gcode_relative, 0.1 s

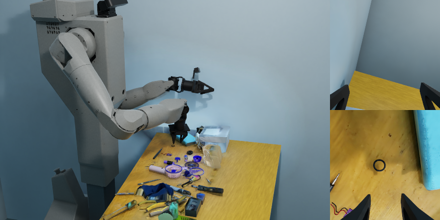R 411 123 44, -15 13 -98, 83 56 -5, 38. L 555 247 315, 100 1 -5, 3 -95 32, 89. Camera 934 -1610 883, -30 89 -34, 95 32 0

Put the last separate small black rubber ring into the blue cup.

T1 G91 G1 X-4.7 Y3.5 Z-1.1 A0.0 B0.1 C0.1 S39.8
T2 G91 G1 X0.0 Y0.0 Z0.0 A0.0 B0.0 C0.0 S89.2
